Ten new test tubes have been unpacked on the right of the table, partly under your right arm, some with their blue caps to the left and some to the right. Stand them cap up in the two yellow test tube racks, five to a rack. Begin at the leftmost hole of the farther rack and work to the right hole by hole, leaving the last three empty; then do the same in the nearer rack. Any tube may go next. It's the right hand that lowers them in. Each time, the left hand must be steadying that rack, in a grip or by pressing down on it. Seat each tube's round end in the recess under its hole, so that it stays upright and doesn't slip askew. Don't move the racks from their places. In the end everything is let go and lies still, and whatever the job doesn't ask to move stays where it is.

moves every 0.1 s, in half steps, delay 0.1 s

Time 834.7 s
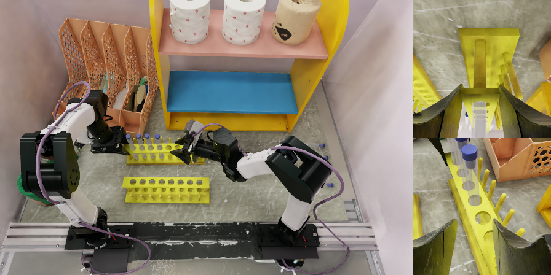C558 R484700367406513531531498595038 L441714369514599499495501600037

R621540485502508419500
R630544485501508417500
R641532487502506412500
R644516489503504413500
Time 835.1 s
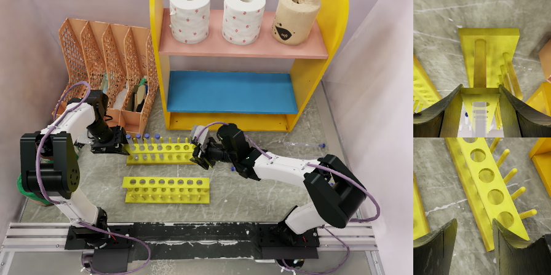C558 R499705363415543532530490595038 L441714369514599499495501600037

R656510489501500409500
R666510484499496406500
R672510487494492403500
R671506489492490402500
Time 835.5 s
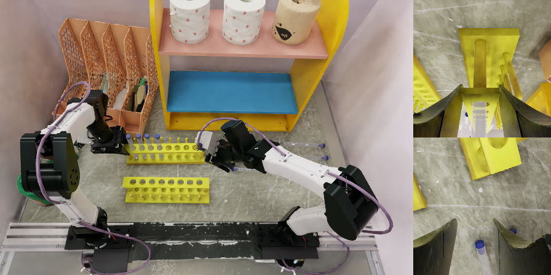C558 R522711360445578531523479595038 L441714369514599499495501600037

R647506500492490409500
R624512507491490415500
R583526513494492436500
R547532519499494455500
